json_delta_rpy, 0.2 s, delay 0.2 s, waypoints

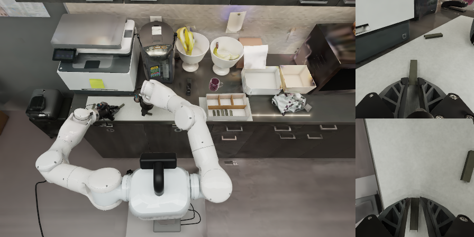R 519 123 18, 6 25 -97, 97 -23 0, 12. L 548 301 12, 59 -60 -54, -71 -70 0, 13. Camera -158 -44 1167, 48 -3 -88, -3 -100 2

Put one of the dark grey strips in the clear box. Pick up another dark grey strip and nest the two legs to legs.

{"right": {"position": {"x": 0.4, "y": -41.9, "z": 39.2}, "rotation": {"roll": 0.3, "pitch": -1.6, "yaw": -6.0}, "grip": 0.09}, "left": {"position": {"x": -5.9, "y": -40.6, "z": 37.4}, "rotation": {"roll": -0.7, "pitch": -0.8, "yaw": 0.5}, "grip": 0.09}}
